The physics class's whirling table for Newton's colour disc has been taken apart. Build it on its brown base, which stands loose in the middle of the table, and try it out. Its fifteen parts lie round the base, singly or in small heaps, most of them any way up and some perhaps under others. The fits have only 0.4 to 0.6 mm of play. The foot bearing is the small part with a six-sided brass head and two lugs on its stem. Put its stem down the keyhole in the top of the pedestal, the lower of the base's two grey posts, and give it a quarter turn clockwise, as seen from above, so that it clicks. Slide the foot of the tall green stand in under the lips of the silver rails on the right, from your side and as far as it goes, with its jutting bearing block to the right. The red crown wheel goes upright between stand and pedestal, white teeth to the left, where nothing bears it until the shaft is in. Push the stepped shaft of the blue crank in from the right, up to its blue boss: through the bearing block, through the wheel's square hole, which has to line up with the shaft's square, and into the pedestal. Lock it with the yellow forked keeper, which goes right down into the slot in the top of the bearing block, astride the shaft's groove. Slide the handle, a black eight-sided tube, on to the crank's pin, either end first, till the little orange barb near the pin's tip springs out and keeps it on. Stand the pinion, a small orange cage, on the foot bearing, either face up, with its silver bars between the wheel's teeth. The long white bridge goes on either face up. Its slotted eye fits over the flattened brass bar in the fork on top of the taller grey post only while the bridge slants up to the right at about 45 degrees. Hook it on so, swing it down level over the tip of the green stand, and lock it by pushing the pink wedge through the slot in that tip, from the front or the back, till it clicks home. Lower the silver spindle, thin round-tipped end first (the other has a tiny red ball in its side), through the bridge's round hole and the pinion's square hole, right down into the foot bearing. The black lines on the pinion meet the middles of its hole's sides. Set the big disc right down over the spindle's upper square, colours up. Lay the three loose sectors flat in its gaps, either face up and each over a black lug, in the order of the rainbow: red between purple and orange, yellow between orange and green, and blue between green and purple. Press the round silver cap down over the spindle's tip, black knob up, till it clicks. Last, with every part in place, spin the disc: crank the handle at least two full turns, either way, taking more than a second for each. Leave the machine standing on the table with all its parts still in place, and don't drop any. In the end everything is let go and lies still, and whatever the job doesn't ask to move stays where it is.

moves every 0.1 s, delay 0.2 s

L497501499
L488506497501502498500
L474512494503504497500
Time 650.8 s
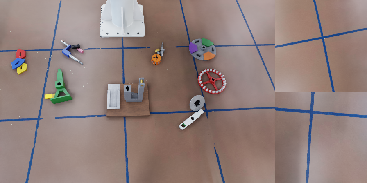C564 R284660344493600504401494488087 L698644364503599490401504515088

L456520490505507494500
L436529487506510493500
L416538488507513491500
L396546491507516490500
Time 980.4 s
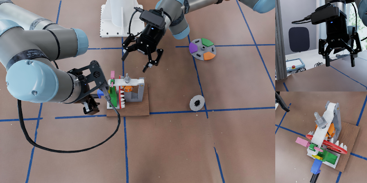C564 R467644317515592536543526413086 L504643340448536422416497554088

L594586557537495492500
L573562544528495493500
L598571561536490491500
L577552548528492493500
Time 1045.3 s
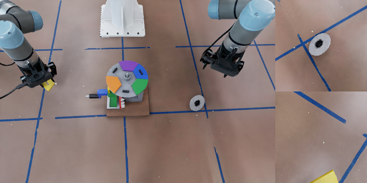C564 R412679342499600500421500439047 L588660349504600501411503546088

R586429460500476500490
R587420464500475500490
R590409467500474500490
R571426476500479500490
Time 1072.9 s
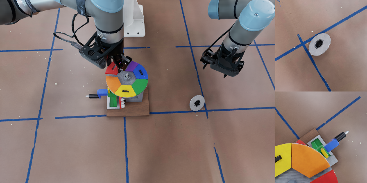C564 R485643342500600500417500556047 L588660349504600501411503546088

R500504500
R500504500
R500504500
R500505500
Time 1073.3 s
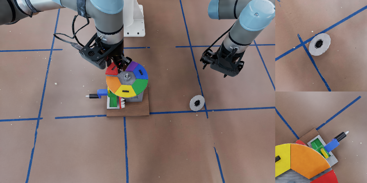C564 R485644342500600500417500556047 L588660349504600501411503546088

R500505500
R500505500
R501505500
R501505500
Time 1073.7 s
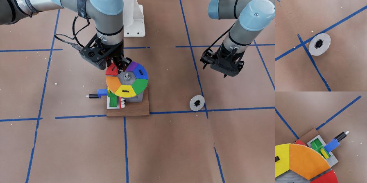C564 R485644342500600500417500556047 L588660349504600501411503546088

R501505500
R500505500
R500505500
R500505499
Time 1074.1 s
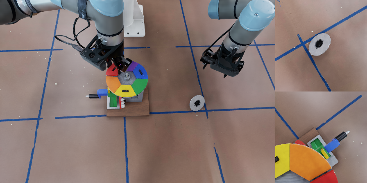C564 R485646342500600500417500556047 L588660349504600501411503546088

R500505500
R500505500
R500505500
R500504500
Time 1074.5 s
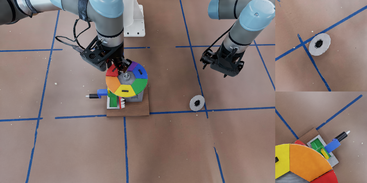C564 R485647342500600500417500556047 L588660349504600501411503546088

R500503500
hold
hold
hold
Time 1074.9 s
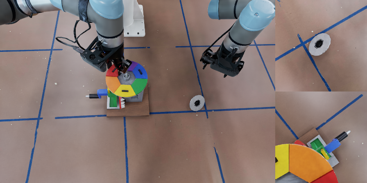C564 R485647342500600500417500556047 L588660349504600501411503546088

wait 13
R500499500500500499514
R500499500500500499510
R500499500500500499510
R500499500500500500510
